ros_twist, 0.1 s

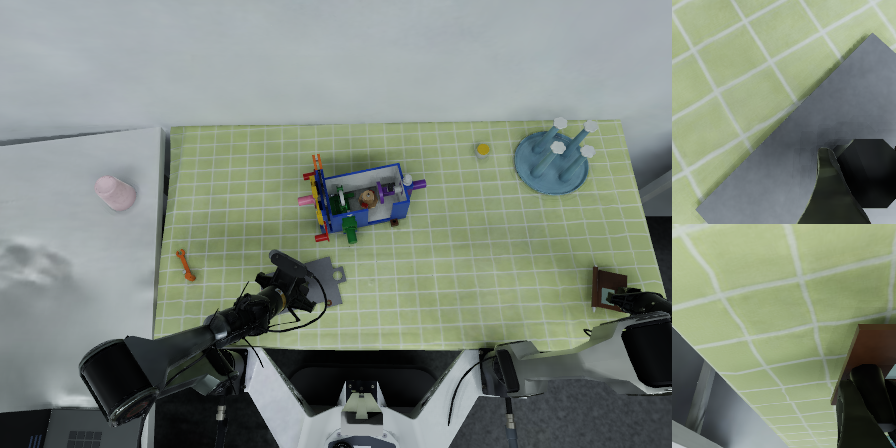R 151 -584 57, 49 -11 -87, 23 97 1, 16. L 187 142 47, 44 -25 -86, -49 -87 0, 34. Camera -4 -1 999, 33 5 -94, 0 -100 -6

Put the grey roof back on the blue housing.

right_twist: {linear: {x: 0.027, y: 0.076, z: 0.050}, angular: {x: -0.10, y: -0.05, z: -0.08}}
right_gripper: {position: 0.000}
left_twist: {linear: {x: 0.002, y: 0.000, z: 0.003}, angular: {x: 0.00, y: 0.00, z: 0.00}}
left_gripper: {position: 0.022}
